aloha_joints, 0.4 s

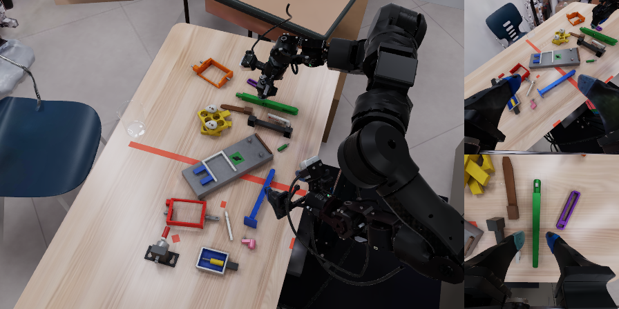R joints 11 31 -10 73 32 1 -65, 287 -268 59, 24 1 -97, -1 -100 -1, 37. L joints 65 -27 2 127 11 -5 -8, 145 101 202, 79 -45 -41, -57 -78 -25, 92. Camera 99 646 1151, 16 -52 -84, -95 -30 0
[1.129, -0.463, 0.042, 2.213, 0.191, -0.085, -0.146, 1.00, 0.190, 0.543, -0.182, 1.273, 0.555, 0.015, -1.143, 0.41]

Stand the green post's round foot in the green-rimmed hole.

[1.131, -0.463, 0.042, 2.202, 0.193, -0.082, -0.158, 1.00, 0.299, 0.495, -0.228, 1.125, 0.517, -0.006, -1.156, 0.39]
